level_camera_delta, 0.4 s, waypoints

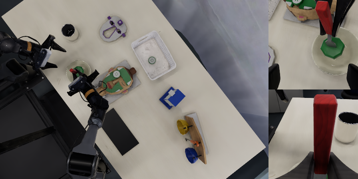R -265 1016 124, -58 39 72, 78 -1 63, 13. L -325 954 179, 62 77 -13, -55 31 -78, 75. Camera 1175, 0 100 4, 100 0 0

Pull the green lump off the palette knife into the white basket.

R533444520507519503487 L500500500500500500501
